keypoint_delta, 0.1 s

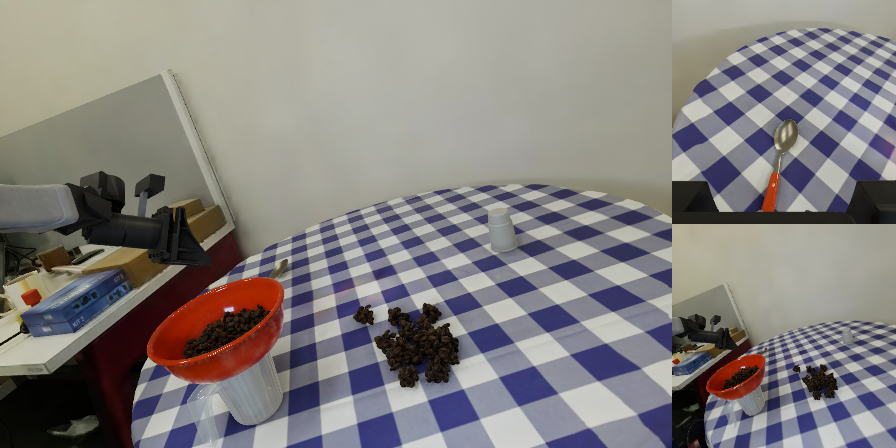R -344 228 707, 62 55 56, 73 -14 -67, 36. Camera 339, -10 31 95, 95 30 0

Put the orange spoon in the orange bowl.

R492526511512484505510494489
